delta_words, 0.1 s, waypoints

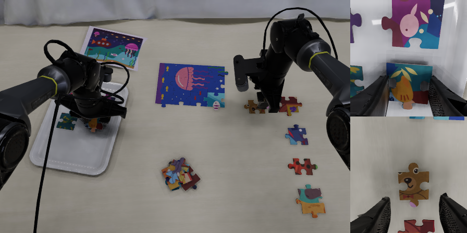R 214 696 428, -2 100 0, 0 0 100, 48. L -200 728 378, -8 100 3, 98 8 -18, 43. Camera 754, 0 88 47, 100 0 0

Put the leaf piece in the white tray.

R down 1 near 1 cw 1 tipright 1 close 1 L left 2 down 7 near 2 ccw 1 close 6
